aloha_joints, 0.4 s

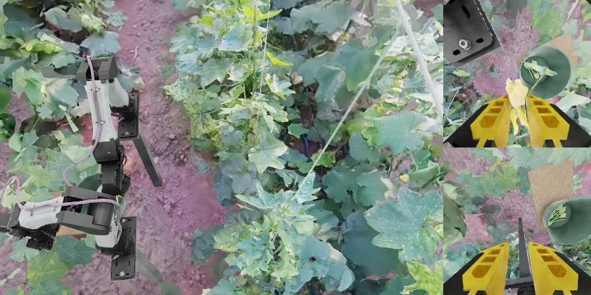R joints 172 79 46 -53 0 7, -224 -226 796, -7 1 -100, 26 97 -1, 29. L joints -89 99 59 -39 11 24, -27 -72 772, -19 -19 -96, -90 42 10, 21. Camera 324 -575 2046, 2 45 -89, 100 -8 -2
[-1.558, 1.728, 1.024, -0.675, 0.196, 0.417, 0.23, 2.995, 1.382, 0.811, -0.926, 0.005, 0.117, 0.31]

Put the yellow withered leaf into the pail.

[-1.855, 1.767, 0.924, -0.569, 0.078, 0.315, 0.18, 2.995, 1.382, 0.811, -0.926, 0.005, 0.117, 0.32]
